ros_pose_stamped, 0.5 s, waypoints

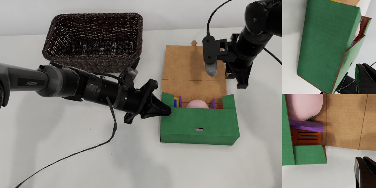R 368 -205 91, 9 -1 -100, 99 -7 9, 3. L 268 -26 93, -7 -87 -48, 23 -48 84, 0. Camera 6 11 625, 50 4 -86, -1 -100 -5
right_pose: {position: {x: 0.3678, y: -0.2053, z: 0.0912}, orientation: {x: 0.731, y: 0.681, z: 0.032, w: 0.034}}
right_gripper: {position: 0.0027}
left_pose: {position: {x: 0.2682, y: -0.0265, z: 0.0931}, orientation: {x: 0.857, y: 0.085, z: -0.089, w: 0.501}}
left_gripper: {position: 0.0000}

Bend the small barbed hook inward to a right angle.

right_pose: {position: {x: 0.4459, y: -0.1500, z: 0.1023}, orientation: {x: 0.725, y: 0.681, z: 0.073, w: 0.077}}
right_gripper: {position: 0.0326}
left_pose: {position: {x: 0.2678, y: -0.0268, z: 0.0756}, orientation: {x: 0.860, y: 0.083, z: -0.088, w: 0.496}}
